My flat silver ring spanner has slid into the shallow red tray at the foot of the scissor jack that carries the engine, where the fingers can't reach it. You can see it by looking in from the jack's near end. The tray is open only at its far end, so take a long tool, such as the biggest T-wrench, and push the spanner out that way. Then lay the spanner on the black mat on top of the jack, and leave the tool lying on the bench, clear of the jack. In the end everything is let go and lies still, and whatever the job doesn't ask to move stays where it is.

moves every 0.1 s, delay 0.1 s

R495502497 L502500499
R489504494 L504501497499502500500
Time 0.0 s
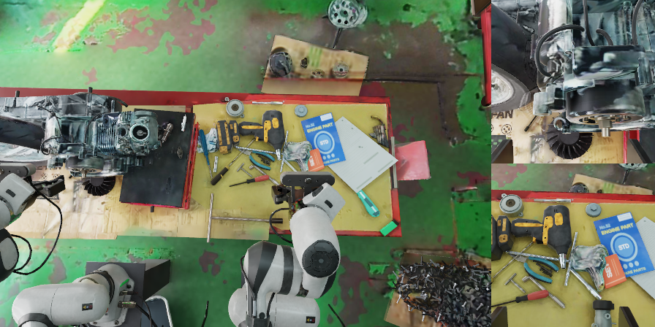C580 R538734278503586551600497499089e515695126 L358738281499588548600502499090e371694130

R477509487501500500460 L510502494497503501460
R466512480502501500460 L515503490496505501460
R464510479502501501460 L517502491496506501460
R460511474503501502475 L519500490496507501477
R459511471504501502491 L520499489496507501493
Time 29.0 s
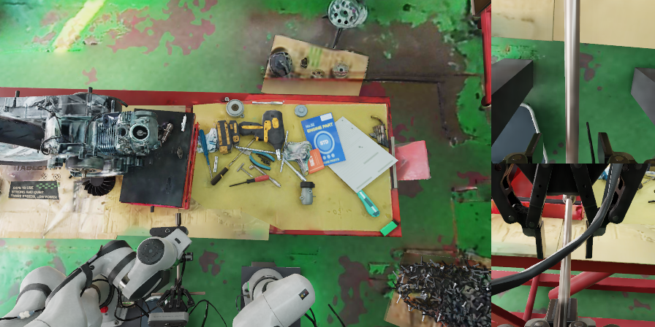C580 R440811199497554584600499504011e549729114 L439813216500599485600500505048e368670171

L500456509
L494453515504501500500
L488453520506500501500
L484452524506499502500
L486463522506499502500
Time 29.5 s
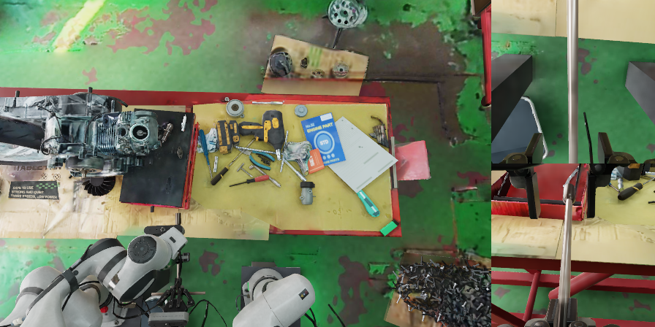C580 R440811199497553585600499504011e549729114 L438798216502599483600498504048e357675160

L483465526506498503500e493517470
L479467529507497503500e497517471
L474464534507497504500
L478469531506498503500
R498500501499500501490 L477468532507498503500
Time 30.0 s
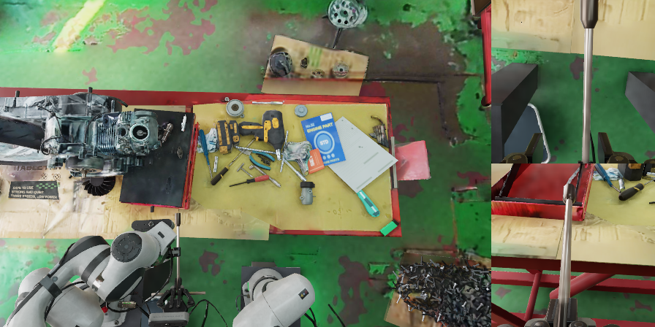C580 R440811199497553585600500504011e549729114 L434788222503599487600498506048e352680150

R496499502e498506498 L475467533507497503500
R494499504499502502490e495507497 L471463535507497503500
R495499504 L475468531506497503500
R489497507498503503490 L473467531507497503500
R485497510497505504490 L470467532508497503500
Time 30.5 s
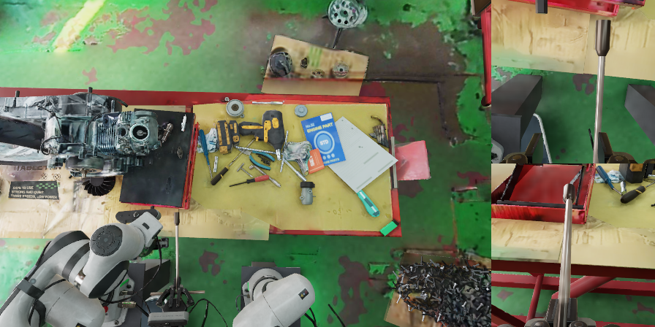C580 R439810200496552585600501504011e549730114 L426776231504600492600497508048e351685144

R480496513496506505490 L466464535508497503500
R482498510495506504490 L471470530507497503500
R478498511495506505490 L467470529507498503500
R475497512494507506490 L463471528508498503500
R471496514494507506490 L458469530508498502500e510514481
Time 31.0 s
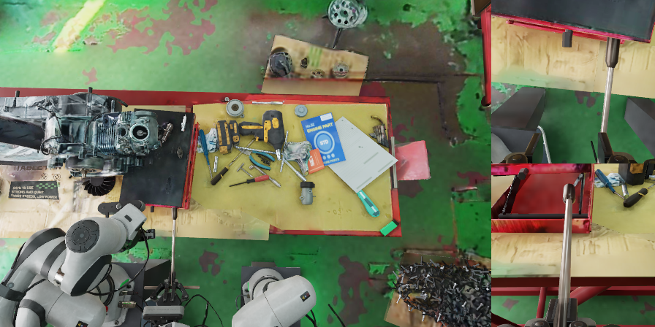C580 R435807205497553585600507499011e543731111 L418767239504600498600496509048e350689140

R476497511495506505490 L466475525507498502500e510512484
R475497511495506505490 L462475524508498502500
R474497512495506505490 L458475525509498502500
R472495513495506506490 L453472526509499501500
R475496512495505505490 L459475523508498501500
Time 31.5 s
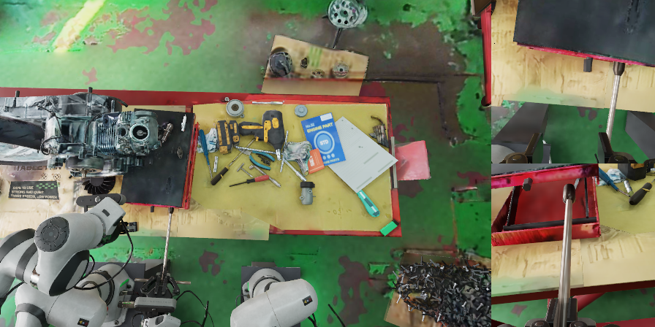C580 R428805211499555583599513492011e532731109 L408760245507600504599492507048e351693134

R477497513495505505490 L457475522508498501500
R478498514494504504490 L455474523508498502500
R478498515494504504490 L450472525509498502500
R481499513494504504490 L457475522507498502500
R485501513494504503490 L456475521507498502500
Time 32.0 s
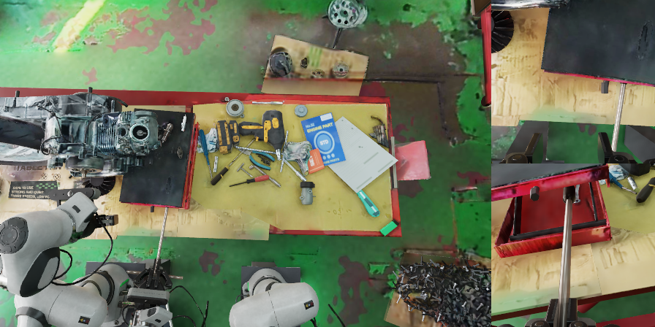C580 R422803217501557582597519486011e523731108 L396753252512599512599487505048e351698130

R488503514493503503490 L454474522507498502500
R490505515492503502490 L449472524508498502500
R491505512492502502490 L455476521507497502500
R493507513491502502490 L457477520507497502500
R494508512491502502490 L460479518506497503500
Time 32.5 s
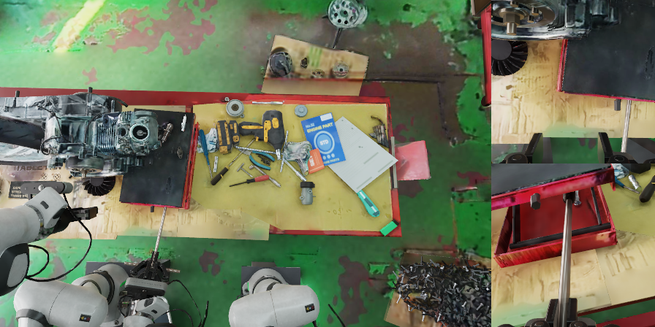C580 R420803223502559580596520483011e516731108 L385745257517597518598483502048e351700129

R496509510490502502490 L461480518506497503500
R497510509490502501490 L463481518506496503500
R497510506490502501490 L468484516505496504500
R498511505489501502490 L471487515504496504500
R498511505489501502490 L474489514504496505500
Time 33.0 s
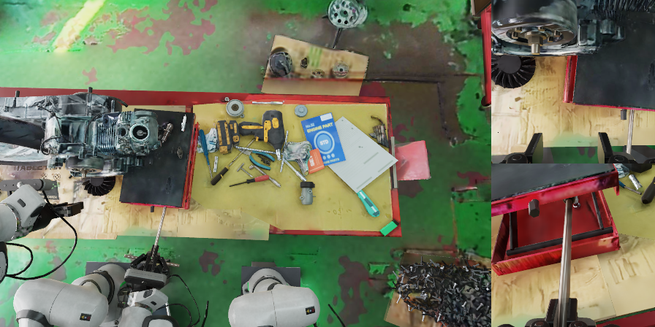C580 R420803228503561579596520481011e511730109 L378741260520596522598480501048e351700129

R498511505489501502490e482479509 L474490514504496505500
R499511506490502502490 L475490514504496505500
R498510505490502502490 L476491513503496505500
R497509505491502502490 L478492512503496505500
R497509505491501502490 L479493511502495505500
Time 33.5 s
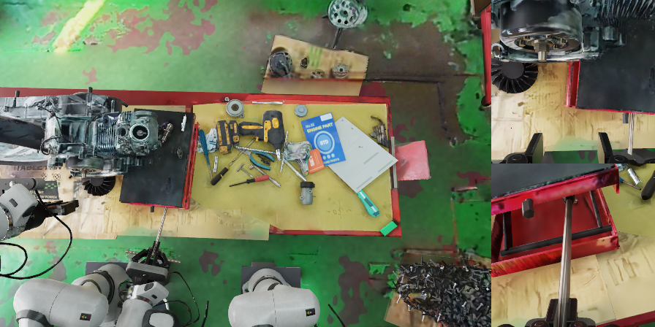C580 R421805231504564576596520478011e507728110 L375739262521595524598479500048e351700129

R496509502491501502490 L480494511502495505500
R496508499492501502490 L481494511502495506500
R496508497492501503490 L481494511502495506500
R496507496493500503490 L481495511502495506500
R495507496493500503490 L485495509501496505500
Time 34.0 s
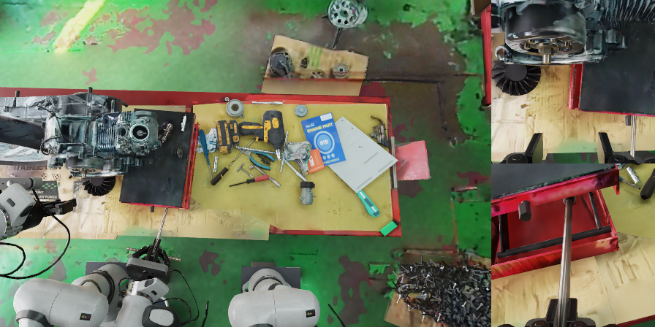C580 R421805233505566575596519477011e505726111 L373738263519595525598480500048e351700128

R496507496493500502490 L490497507500497503500
R497506497494501502490 L496499505
R498504499495501501490 L499501504
R498502499497501501490 L501502503
L502501502
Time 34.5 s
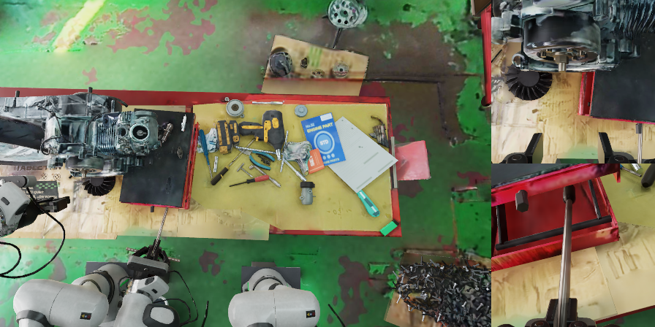C580 R420807232504570572595520476011e503724112 L369737264516595527598483502048e352699129

R498499499
R498498499
R498498500
R498498500 L501499498
R499498500 L501500498
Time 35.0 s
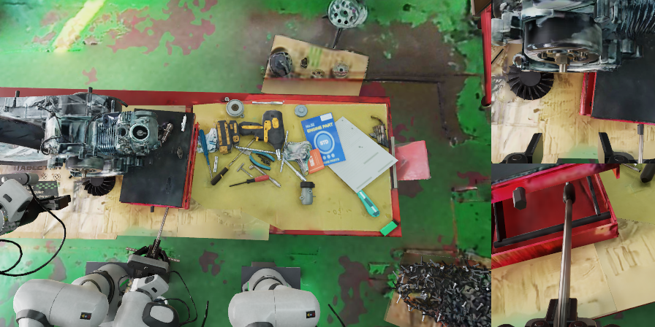C580 R420807232504571570595520475011e503722113 L369737265515595526599484503048e353698130

R499498500 L501500498
R500498501 L501500498
R501498501 L501500498
R501498501 L501500498
R501498501 L501500498
R501501503500499500490 L501500498
R502503504499499500490 L501500498
R503508506496499501490 L501500498
R504512508494498502490 L501500498
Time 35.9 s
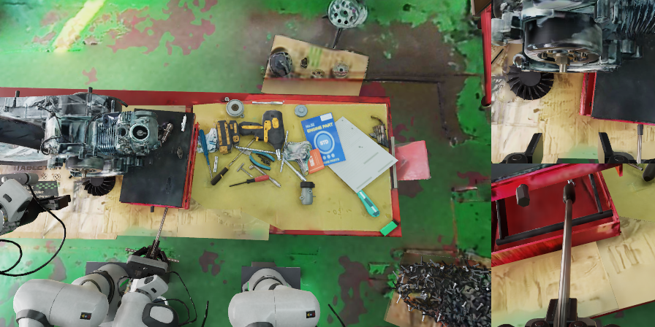C580 R420807232503572570595520476011e502722113 L369737265515595526599484503048e353698130

R505514511493498502490 L501500498
R506518510491499501490 L501500498
R506517508492499501490 L501500498
R505516506492500501490 L501500498
R504514505494500501490 L501501498
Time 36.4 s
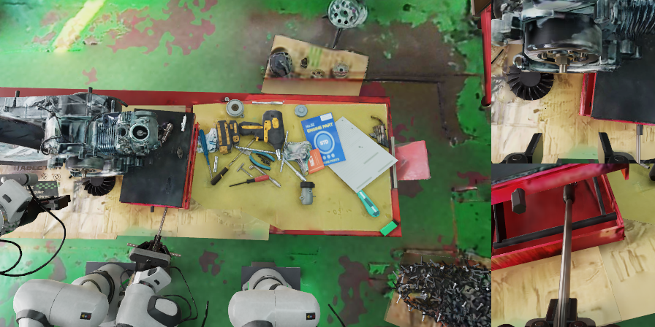C580 R420809236501574568595520477011e499720115 L369737265515595526599484503048e353698130

R504513505495500501490 L501502499
R503512506495499501490 L501502499
R504512506496499501490 L501502500
R504512507496500501490
R505512506495500501490
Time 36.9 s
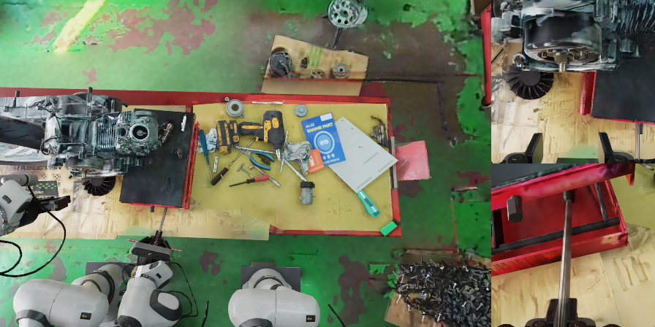C580 R421810240500574567595520478011e494718117 L369737264515595526599483503048e353698129

R504512506495500501490
R504513506495500501490
R504513505495500501490
R504513505495500501490
R504513505495500501490
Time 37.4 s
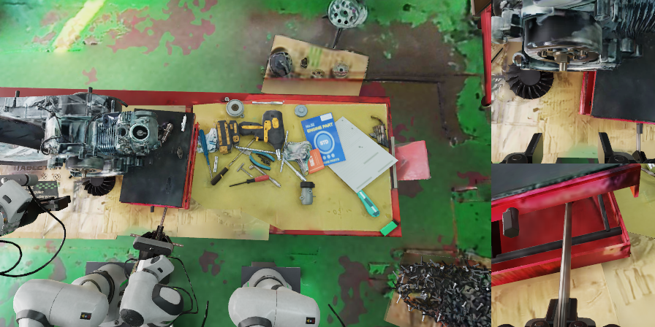C580 R422811245500574568596520478011e491717119 L369738264515595526599483503048e353698129

R504513505496500501490
R503513505496500501490
R503512505496501502490
R503512505496501502490
R502512505495500502490
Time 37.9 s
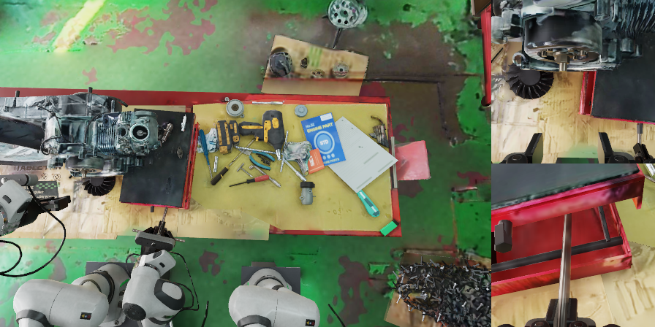C580 R423812249501573569596520478011e487717121 L369738264515595526599483503048e353698129

R501512505495500502490
R501512505495500502490
R500511504495500502490
R500511503495500502490
R499511503495500502490
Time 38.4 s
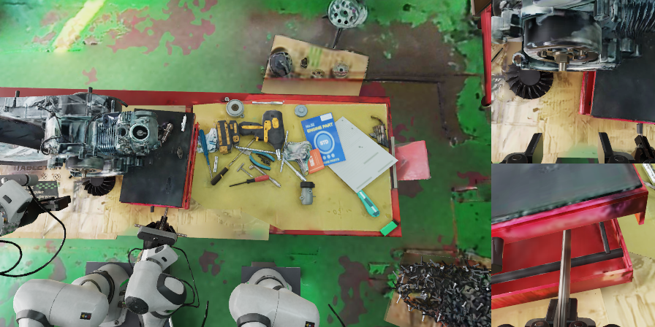C580 R424813253501572569596519479011e483716123 L369738264515595526599483503048e353698129

R498512503495500502490
R498512503495500502490
R497512504495500503490
R497511504495500503490
R496511504495500503490e485484520
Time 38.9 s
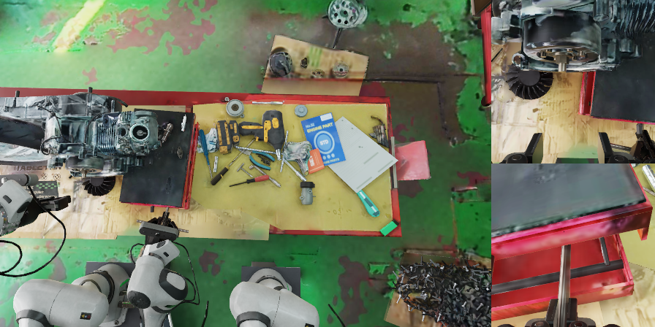C580 R426814257502571570596519479011e479716126 L370737265515595526599483503048e353698130

R496511503495500503490e486484520
R495511503496500503490
R495511503496500503490
R496510504496500503490
R496510504496500503490
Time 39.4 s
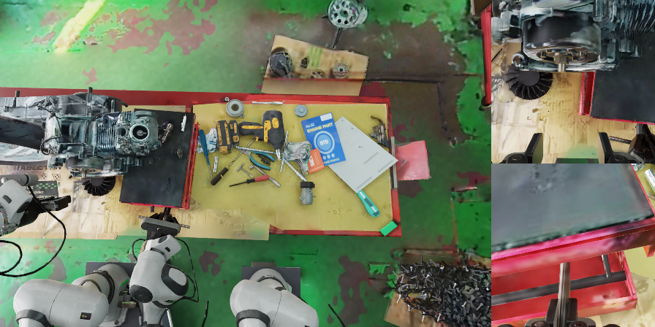C580 R427815261502571571596518479011e475716129 L370737265516595526599483503048e353698130

R495509504496501503490
R494509500495500504490
R494508500495500504490e491480521
R494508500495500504490
R494508498495500504490
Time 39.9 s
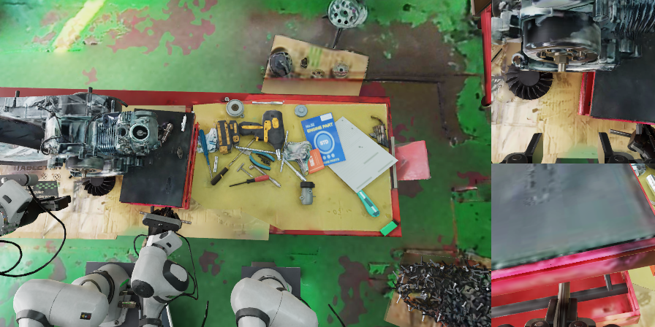C580 R428816265502570571596518479011e472716131 L370737265516595526599483503048e353698130

R494507499495500504490
R494507499496501504490
R494506499496501504490
R494505498496501504490e494481518
R494505497496501504490e495481517
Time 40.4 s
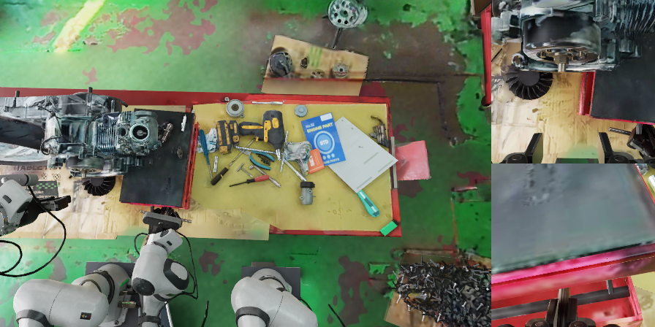C580 R428817266502570571596518480011e470716133 L370737265516595526599483503048e353698130

R494505497496501504490
R494504497495501504490
R494504496495501504490
R495503496496501503490
R496502496497501502490
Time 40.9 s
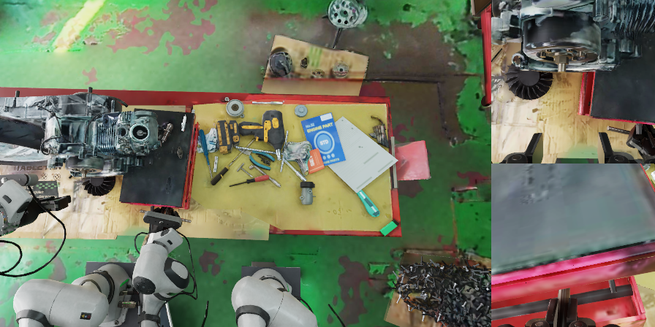C580 R427818266501571570596519480011e469713135 L370737265516595526599483503048e353698130

R497501496
R498500497
R499500497
R500500498
hold
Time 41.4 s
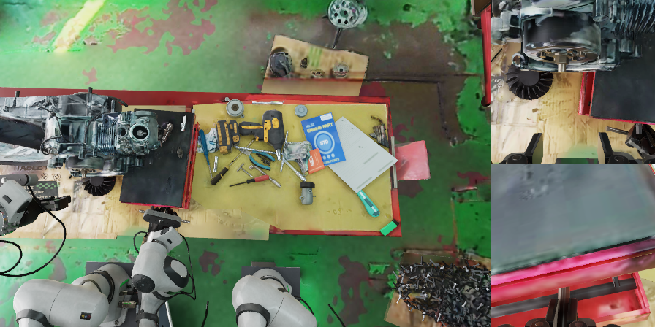C580 R426818266500573568595521478011e468710138 L370737265516595526599483503048e353698130

hold
hold
hold
hold
hold
R503499502
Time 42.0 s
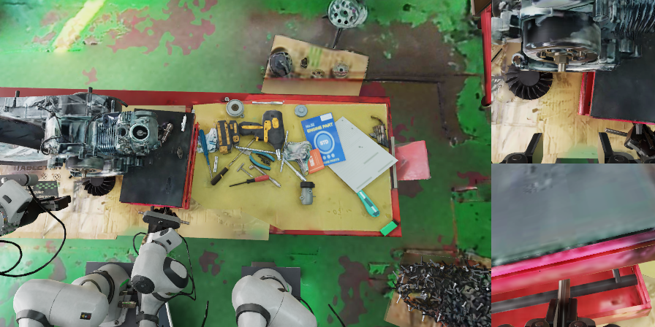C580 R425818265499573568595521478011e469710138 L370737265516595526599483503048e353698130

R503499503
R503499503
R503497501
R502495499
R499491492
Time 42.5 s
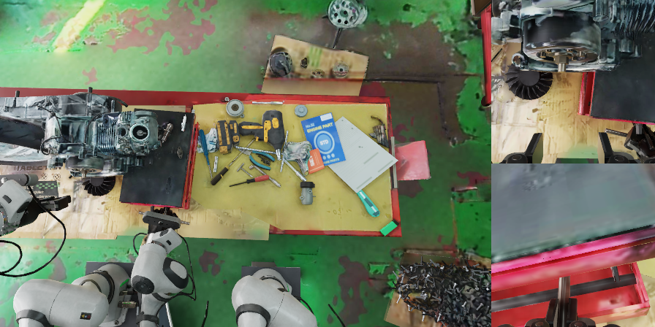C580 R426819265500573568596520478011e470711136 L370737265516595526599483503048e353698130

R497488485503501500490
R495484473504500500490
R495481464506499499490
R497483472506499499490
R498483471507498499490
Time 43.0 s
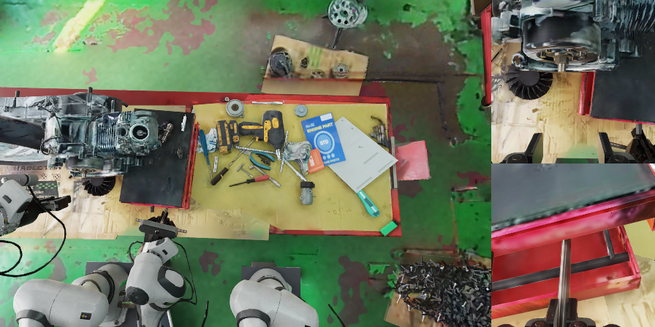C580 R424815256501574568595520477011e478714128 L370737265516595526599483503048e353698130

R499484472507498498490
R500486479506499498490
R499486474506498497490
R499485470506498496490
R500487474505498496490
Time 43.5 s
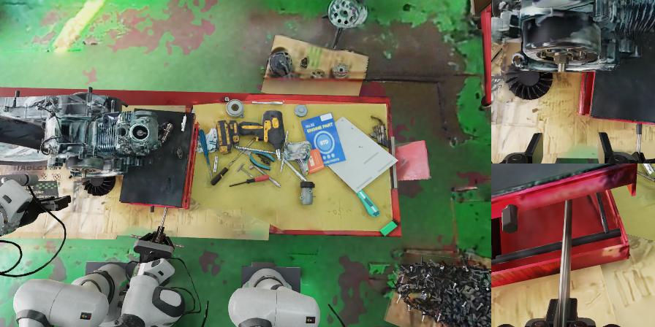C580 R422812244501570571596520479011e492720117 L370737265516595526599483503048e353698130

R500487470505497495490
R499487467505496493490
R500489472505497493490
R499490468504497493490
R498492465504497492490
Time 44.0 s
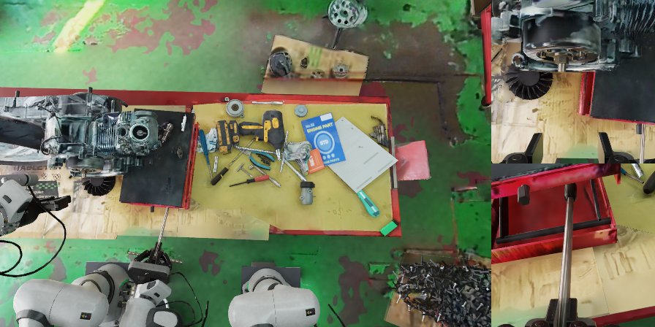C580 R422807229502567575597516483011e509726110 L370737265516595526599483503048e353698130

R498493469503498492490
R498496465503499492490
R498497463502499492490
R499499465502499493490
R501500462501500492490
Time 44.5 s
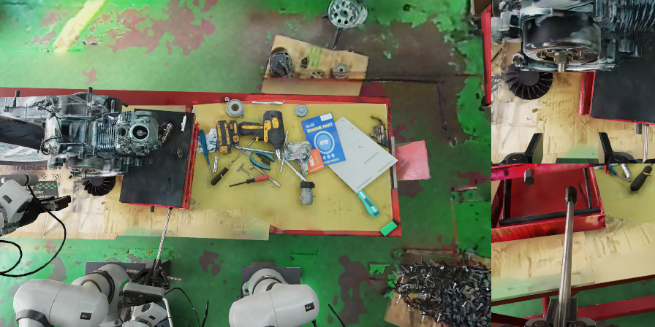C580 R422805214506564576598510484011e519729109 L370737265516595526599483503048e353698130

R504500461501501492490
R504501466501501492490
R512501473500505493490
R520502479500509493490
R533502492499515494490
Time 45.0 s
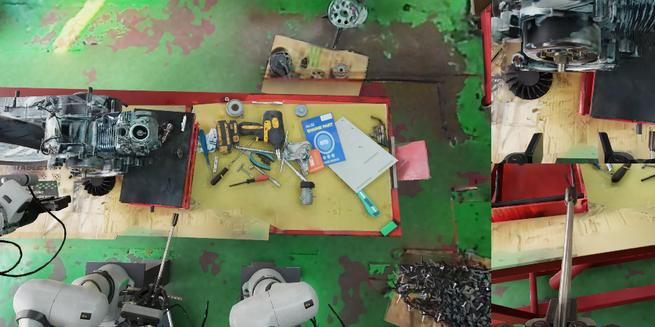C580 R425805199513563576598505479011e525729109 L370737265516595526599483503048e353698130

R540502501499518495490
R532502506499514496490
R533503513498514496490
R536505519498516496490
R534506520497514496490e488502499
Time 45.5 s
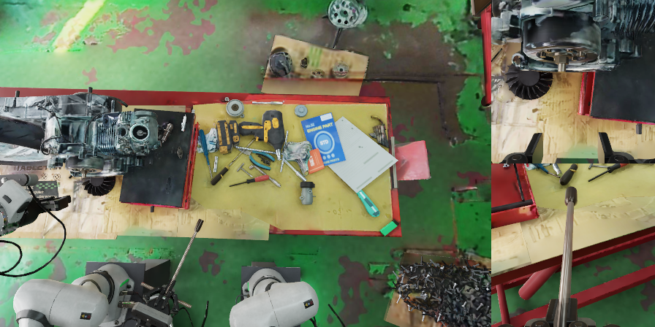C580 R438805199530563572591504459011e525729109 L370737265516595526599483503048e353698130

R533509526497515496490e482503499
R532512530496515497490
R531514532496515497490
R531517535496515497490
R530519536496515497490
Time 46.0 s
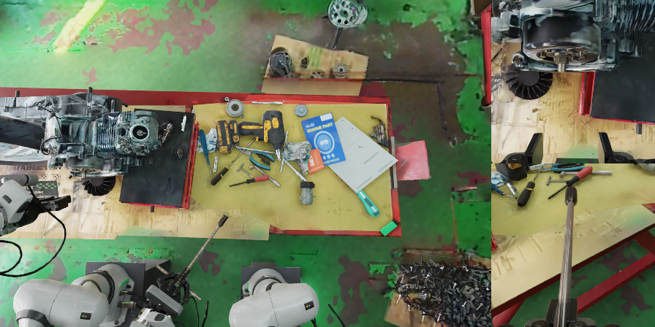C580 R450805209545561565581504441011e520729109 L370737265516595526599483503048e353698130

R530520537496515497490
R523519529496512497490
R523519530496511497490
R524520532496512497490
R527521535496513497490
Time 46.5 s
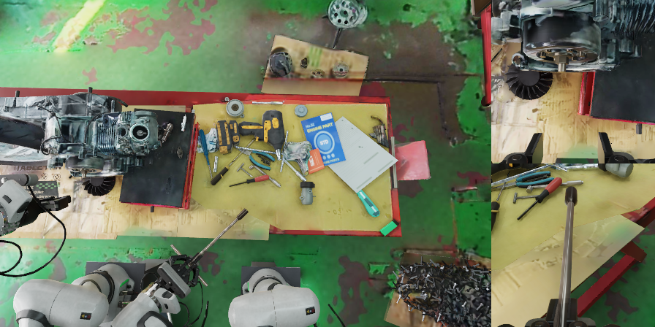C580 R460808221557560556568504427011e509730109 L370737265516595526599483503048e353698130

R521520528496509498490
R521520531496509498490
R522520532495510498490
R526521535495511498490
R521519529495508499490
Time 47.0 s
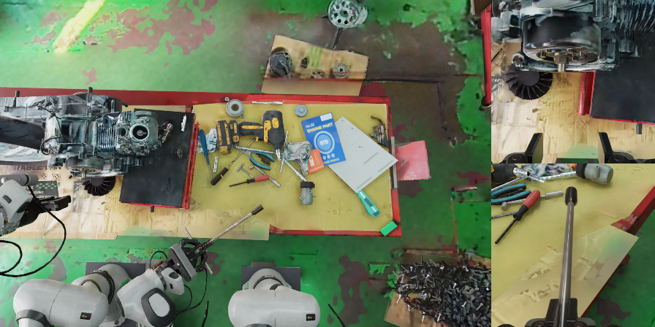C580 R468810232567559546555504416011e495733112 L370737265516595526599483503048e353698130

R522521531495509499490
R523522532494509499490
R522523530494508498490
R522527531494508498490
R518529529493506499490
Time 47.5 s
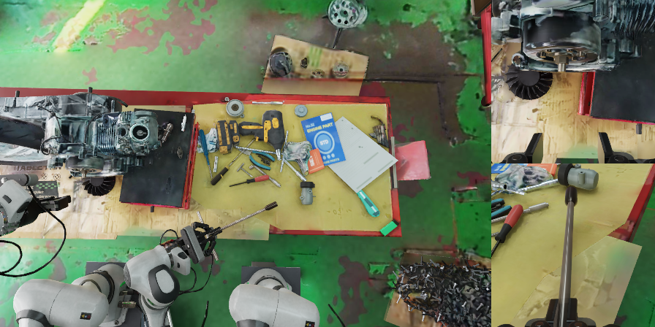C580 R477813242573558537542506409011e482735117 L370737265516595526599483503048e353698130

R513528523493504499490
R509529518493502499490
R506529513493500499490
R504529510493499500490
R502524507493498500490
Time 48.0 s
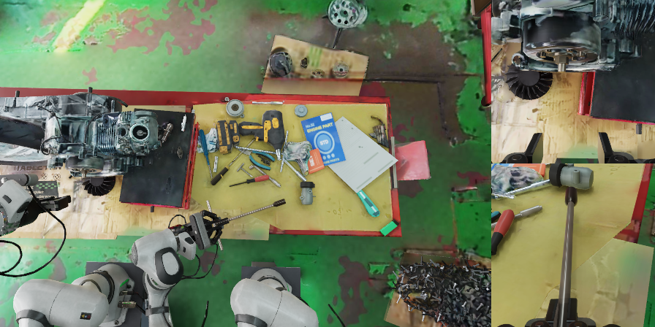C580 R483819251577557529532505405011e470739125 L370737265516595526599483503048e353698130

R501522506493497500490e487503511
R501521505493497500490e488501510
R501523503493497501490
R501522502493498501490
R500523500493498501490
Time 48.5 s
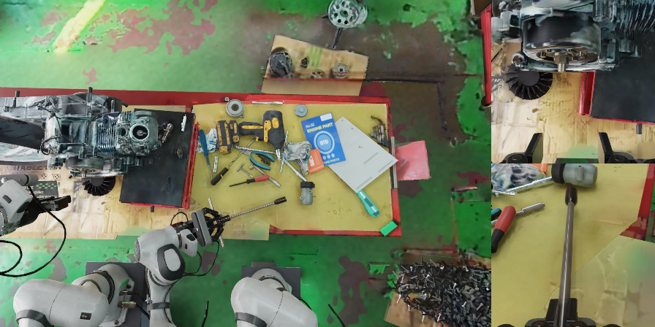C580 R484822254577556529532505405011e467741127 L370737265516595526599483503048e353698130

R499524499493498501490
R498523499493498502490
R498522499493498502490
R499519499494499502490
R499517499494499501490
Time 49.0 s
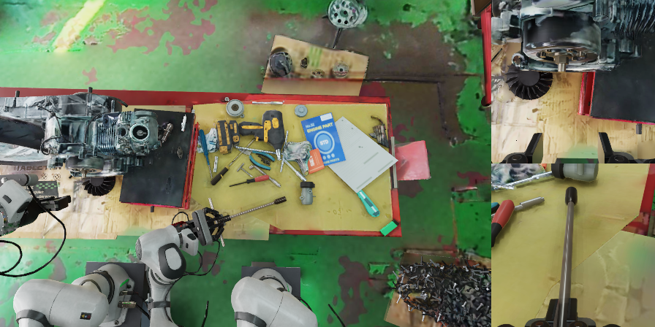C580 R484825254577557529532504405011e466741128 L370737265516595526599483503048e353698130

R499516499494498501490
R499516499494498501490e493497507
R499515499494498501490e493497507
R499513499494499501490
R499510499495499502490
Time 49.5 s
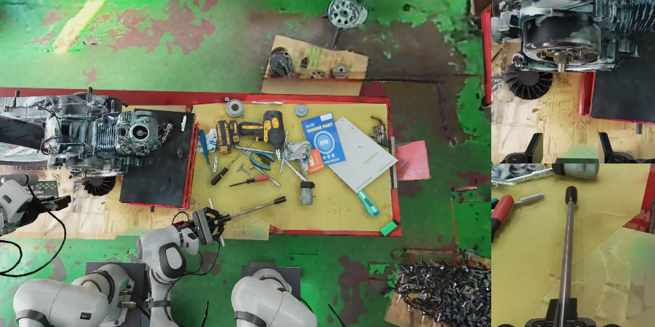C580 R484827254577557529533503406011e465742128 L370737265516595526599483503048e353698130

R498507498496500502490
R498505498497500502490
R498503497
R499502496
R499501496
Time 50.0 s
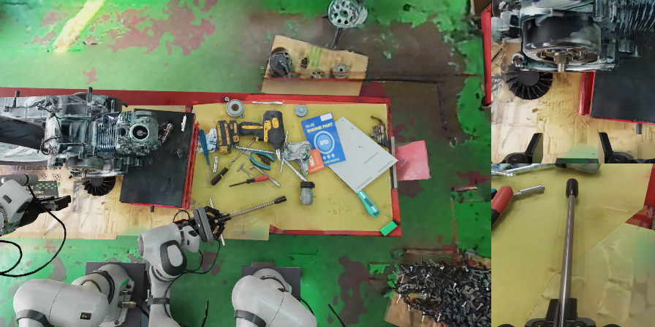C580 R484829254577558527533500406011e463742130 L370737265516595526599483503048e353698130

R499501496
R499500496
R499500497
R499499497
R500499498
R501498499
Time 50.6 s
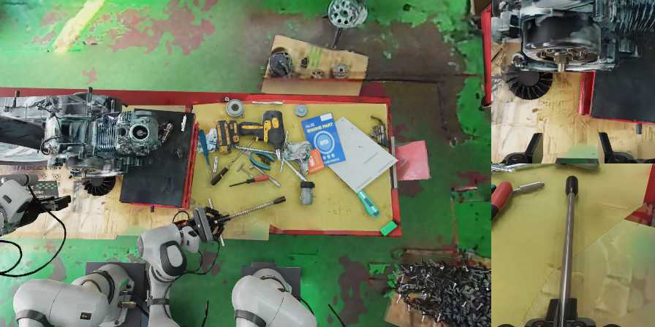C580 R483829254576559526533499406011e464741130 L370737265516595526599483503048e353698130

R502498500
R502498500
R502498500
R502498500
R502498500501500500520
R502498500501500499520
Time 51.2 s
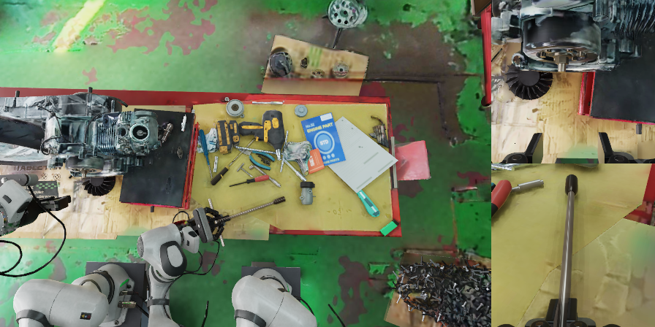C580 R483830253576560526533499406011e464740130 L370737265516595526599483503048e353698130

R501498500501500499520
R500498500501500499511
hold
hold
hold
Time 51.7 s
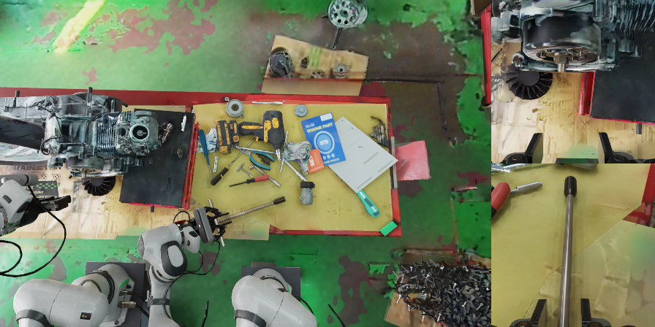C580 R484829253576560526533500406031e464740130 L370737265516595526599483503048e353698130

hold
hold
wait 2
R501494501
R501488501
R500473502500500500500
